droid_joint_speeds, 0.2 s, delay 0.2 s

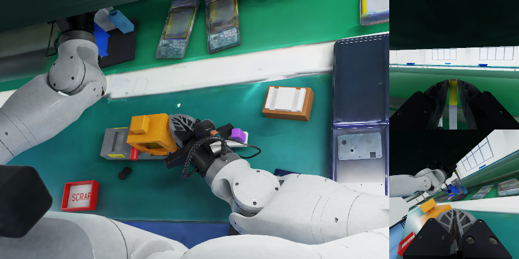R joints -63 -55 0 -105 59 -31 -19, 322 133 92, 63 77 -2, 66 -56 -50, 0. L joints 47 -31 -21 -87 -60 -27 46, 617 377 226, 96 26 13, 26 -97 0, 16. Camera 19 -339 817, 32 48 -82, 17 -88 -45

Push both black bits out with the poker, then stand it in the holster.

[-0.09, -0.05, 0.19, -0.07, 0.71, -0.08, 0.27, 1.00, 0.02, -0.04, 0.01, 0.03, 0.02, -0.03, 0.02, 1.00]
